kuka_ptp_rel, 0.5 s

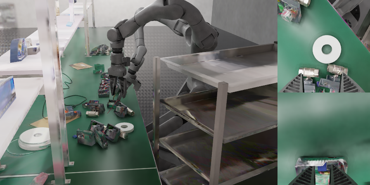R joints 31 -31 -153 -130 -22 -27 43, 482 -167 29, 42 -7 -90, 15 99 0, 27. L joints -57 32 152 -103 -38 -3 -59, 482 195 224, 0 0 -100, -77 64 0, 66. Camera 528 1787 815, -9 -93 -34, -99 10 0

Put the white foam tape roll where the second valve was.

R: PTP_REL {A1 9.59, A2 -3.39, A3 0.30, A4 -9.45, A5 2.47, A6 0.58, A7 3.96}
R: GRIP(29.0)
L: GRIP(66.0)
